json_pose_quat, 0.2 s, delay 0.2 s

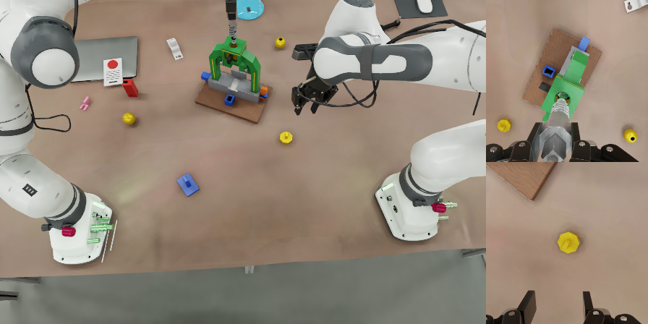R 229 -204 203, -15 18 -97, 21 -95 -21, 50. L 455 6 384, -1 -1 -100, 100 0 -1, 31. Camera -315 14 1057, 41 -2 -91, -6 -100 -1
{"right": {"position": [0.229, -0.204, 0.203], "rotation": [0.101, -0.986, -0.115, 0.065], "gripper": 0.050}, "left": {"position": [0.455, 0.006, 0.384], "rotation": [0.001, -0.706, -0.708, 0.006], "gripper": 0.031}}

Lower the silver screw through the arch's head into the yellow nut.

{"left": {"position": [0.455, 0.006, 0.373], "rotation": [0.003, -0.707, -0.708, -0.005], "gripper": 0.000}}
